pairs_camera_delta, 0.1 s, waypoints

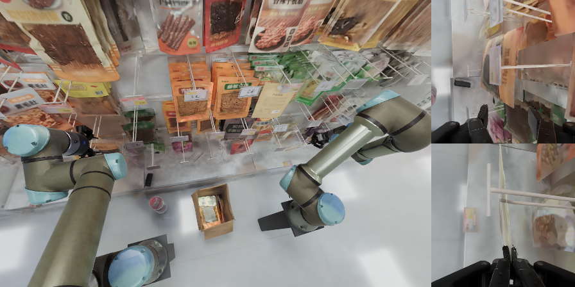R 707 -5 1283, -33 26 91, -15 -96 23, 2. L -493 8 703, -17 4 99, -12 -99 2, 54. Camera 1314, 9 -49 -87

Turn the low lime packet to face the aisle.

R: position x=-1 y=+1 z=+2 rotation rx=+0.0 ry=-0.2 rz=-0.2 grip=-2 | L: position x=+0 y=+0 z=+0 rotation rx=-0.9 ry=+0.0 rz=+0.0 grip=+1
